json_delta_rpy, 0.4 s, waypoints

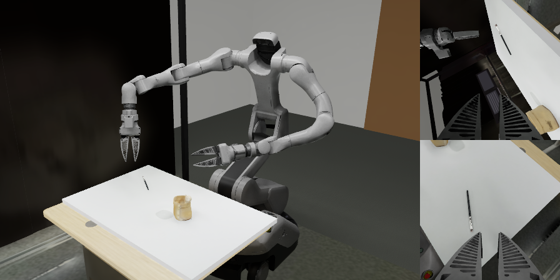R 555 -310 99, 26 23 -94, 73 -68 3, 35. L 446 19 146, 87 -50 -1, 23 42 -88, 38. Base. Camera 1706 1109 847, -73 -59 -34, -62 78 0

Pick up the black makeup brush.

{"right": {"position": {"x": -0.3, "y": -0.4, "z": -0.3}, "rotation": {"roll": 0.0, "pitch": 0.4, "yaw": 0.1}, "grip": 0.30}, "left": {"position": {"x": 0.2, "y": 0.5, "z": -0.1}, "rotation": {"roll": -0.2, "pitch": 0.2, "yaw": 0.2}, "grip": 0.33}, "base": {"forward": 20.2, "left": -2.7, "turn_left": 0.4}}
